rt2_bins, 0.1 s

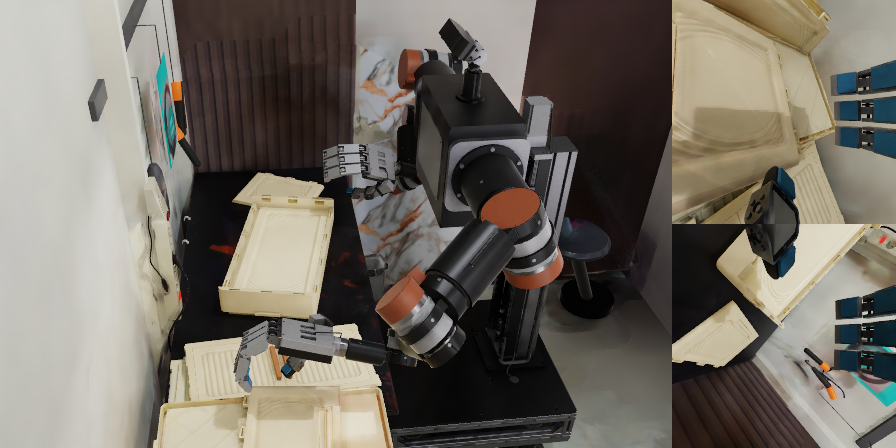R 284 -306 190, 72 -42 -55, -60 2 -80, 68, tips -100 -55 142, -119 -139 144, -91 -155 141, -64 -171 138. L 523 455 176, 36 23 -90, 83 36 42, 69, tips -101 57 140, -116 142 143, -88 157 142, -56 165 137. Camera 501 1559 1322, -9 -82 -56, -99 11 0

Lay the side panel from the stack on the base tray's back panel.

0 128 128 128 128 128 128 128 128 128 128 128 128 128 128 128 128 128 128 128 128 128 128 128 127 128 130 128 128 128 128 128 128 128 128 128 128 128 128
